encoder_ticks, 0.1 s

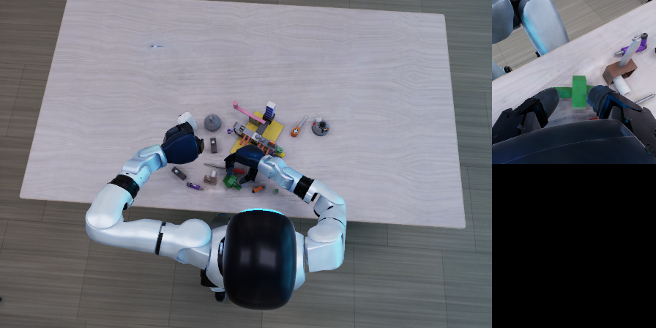R joints -47 -24 60 6 -11 11 10, 206 65 57, -59 39 -70, 56 83 -1, 30, tips -18 71 128, -16 108 126, -51 51 53. L joints -70 103 -85 -15 67 -5 43, 295 213 187, 71 17 -68, 4 -98 -20, 27, tips 3 65 126, 3 99 132, 43 43 56. Camera 31 27 996, 23 1 -97, 3 -100 0
1515,1772,2733,2117,1926,2169,2162,30,-18,71,128,-16,108,126,-51,51,53,1246,3216,1084,1880,2813,1995,2539,27,3,65,126,3,99,132,43,43,56

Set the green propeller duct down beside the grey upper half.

1521,1778,2734,2125,1925,2169,2154,36,-17,72,127,-16,108,126,-51,51,53,1246,3216,1084,1880,2813,1995,2539,32,2,66,126,3,99,132,43,43,56
